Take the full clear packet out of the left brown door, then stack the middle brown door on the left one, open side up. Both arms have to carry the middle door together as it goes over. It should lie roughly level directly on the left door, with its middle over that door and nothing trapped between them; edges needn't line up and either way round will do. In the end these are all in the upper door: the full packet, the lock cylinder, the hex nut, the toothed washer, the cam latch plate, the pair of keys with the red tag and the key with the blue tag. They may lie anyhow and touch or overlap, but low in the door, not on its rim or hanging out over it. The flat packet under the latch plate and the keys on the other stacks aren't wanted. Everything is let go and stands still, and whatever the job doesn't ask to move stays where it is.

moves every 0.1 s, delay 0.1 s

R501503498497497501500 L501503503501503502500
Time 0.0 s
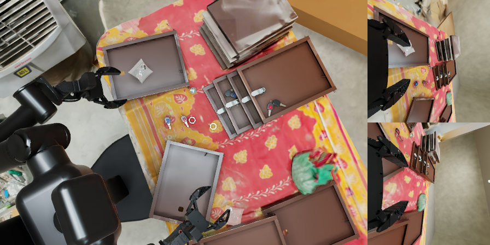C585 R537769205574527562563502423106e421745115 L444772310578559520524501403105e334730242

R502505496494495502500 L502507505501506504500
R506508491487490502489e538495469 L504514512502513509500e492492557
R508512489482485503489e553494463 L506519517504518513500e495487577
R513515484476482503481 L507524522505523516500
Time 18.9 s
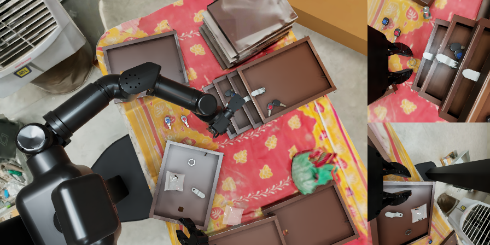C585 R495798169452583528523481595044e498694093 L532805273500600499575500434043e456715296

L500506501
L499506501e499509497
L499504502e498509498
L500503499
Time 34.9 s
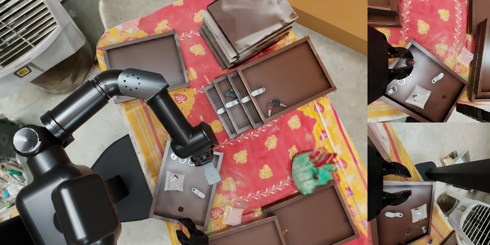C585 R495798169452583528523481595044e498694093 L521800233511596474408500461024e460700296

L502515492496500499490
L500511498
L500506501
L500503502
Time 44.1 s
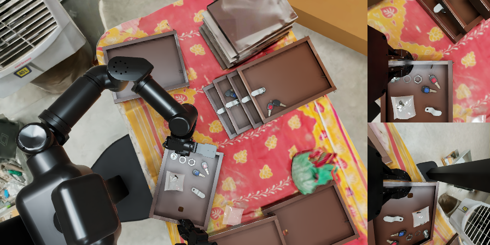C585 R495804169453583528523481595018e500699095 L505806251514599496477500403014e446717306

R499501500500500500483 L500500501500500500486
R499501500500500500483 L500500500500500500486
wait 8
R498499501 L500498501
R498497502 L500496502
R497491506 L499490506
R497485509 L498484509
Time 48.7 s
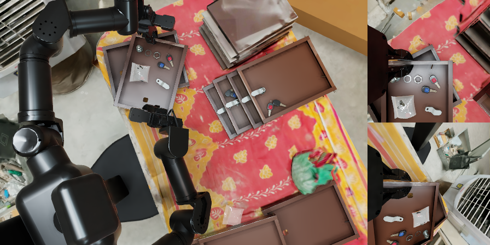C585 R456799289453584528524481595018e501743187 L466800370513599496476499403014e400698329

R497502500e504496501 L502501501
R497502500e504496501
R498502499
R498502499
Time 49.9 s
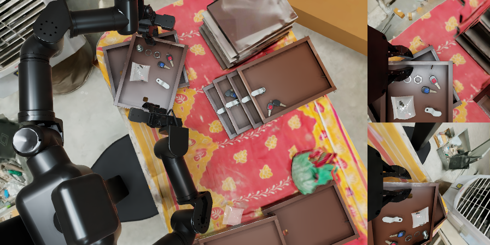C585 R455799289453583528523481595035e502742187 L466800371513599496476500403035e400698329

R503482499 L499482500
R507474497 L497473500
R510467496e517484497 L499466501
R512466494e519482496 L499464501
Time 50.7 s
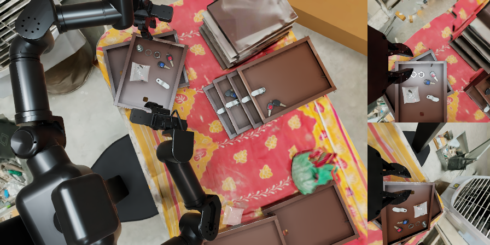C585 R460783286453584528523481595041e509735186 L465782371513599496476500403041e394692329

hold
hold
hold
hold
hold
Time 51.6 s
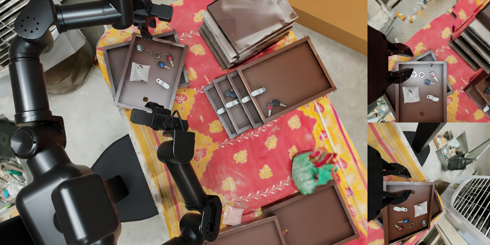C585 R461782286453583528523481595041e510735185 L465782371513599497476500403041e394691329

hold
hold
hold
hold
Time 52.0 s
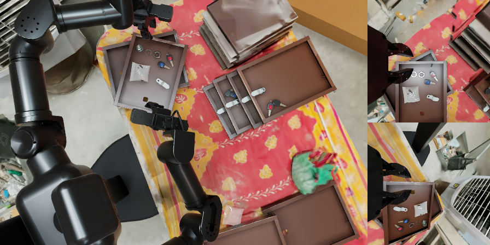C585 R461782286453583528523481595041e510735185 L465782371513599497476500403041e394691329

hold
hold
hold
hold
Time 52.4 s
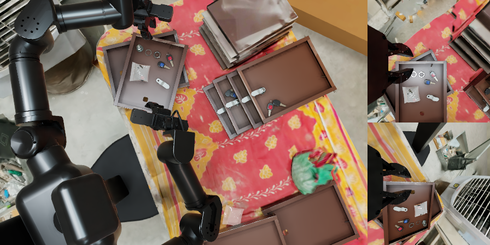C585 R461782286453583528523481595041e510735185 L465782371513599496476500403041e394691329

done
